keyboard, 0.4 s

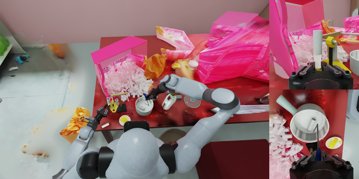R 98 1027 605, -54 84 2, -8 -3 -100, 15. L -211 1091 589, 43 19 88, 89 6 -45, 16. Camera 1256, 0 83 56, 100 0 0

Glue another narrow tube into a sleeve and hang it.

R> x15 L> r2 z23
